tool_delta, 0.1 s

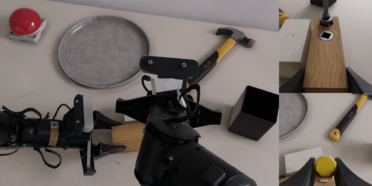R 54 449 251, 11 71 69, 99 -2 -14, 24. L -50 588 233, 87 48 14, 16 -1 -99, 48. Camera 632, 0 86 51, 100 0 0

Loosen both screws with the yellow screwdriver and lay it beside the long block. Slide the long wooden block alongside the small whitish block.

R500497500530501469476 L500500500500500500457
